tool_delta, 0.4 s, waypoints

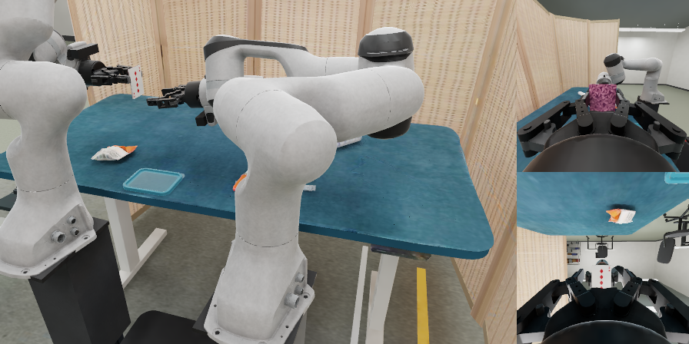R -295 388 1123, -95 15 29, -29 0 -96, 80. L -372 336 1153, 96 0 -29, -29 -1 -96, 53. Camera 576, 0 50 87, 100 0 0

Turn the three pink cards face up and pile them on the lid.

R480496509499483501500 L501501501500500500499
